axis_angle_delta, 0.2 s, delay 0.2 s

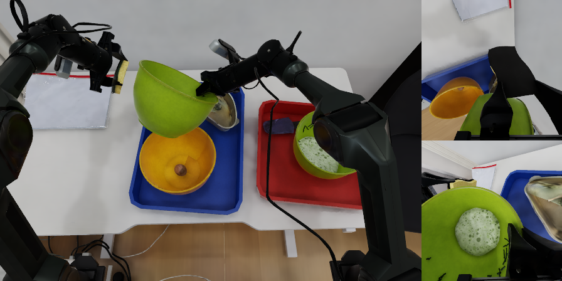R 474 35 226, 7 76 -65, 25 -64 -73, 7. L 503 253 279, 36 -28 -89, 87 -23 43, 55. Camera 7 17 849, 45 -1 -89, -1 -100 0

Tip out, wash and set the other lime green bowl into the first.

right position: 0.6 -2.1 -4.9; rotation: 0.08 0.77 -0.64 32.0; gripper: 0.0
left position: 0.0 0.0 0.0; gripper: 1.8
